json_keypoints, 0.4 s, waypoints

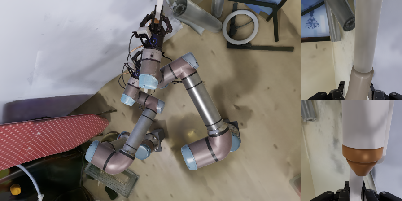R 722 -112 980, 94 -30 -17, 34 90 29, 21. L 631 15 762, 81 -58 -12, 59 80 12, 43. Camera 393 -252 1745, -3 31 -95, -20 -93 -30
{"right": {"points": [609.4, -76.2, 1000.2, 715.2, -130.3, 974.0, 728.9, -94.0, 985.5]}, "left": {"points": [534.3, 84.1, 776.6, 649.6, 39.6, 766.1, 612.4, -10.6, 758.2]}}

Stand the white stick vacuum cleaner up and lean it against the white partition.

{"right": {"points": [615.7, -48.0, 1024.5, 728.9, -85.0, 1006.8, 734.1, -66.0, 1012.1]}, "left": {"points": [536.3, 96.3, 792.4, 644.9, 44.6, 784.4, 632.9, 24.9, 781.9]}}
